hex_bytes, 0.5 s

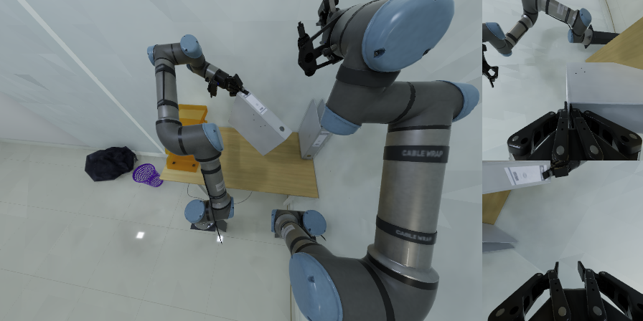R 227 155 520, 8 26 96, -48 -83 27, 44. L 6 429 669, 87 34 -37, -27 94 23, 4. Camera 963, -4 86 52, 100 4 0

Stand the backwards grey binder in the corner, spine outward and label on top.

8008068018017FD807811739742D2641BA60B24FFF
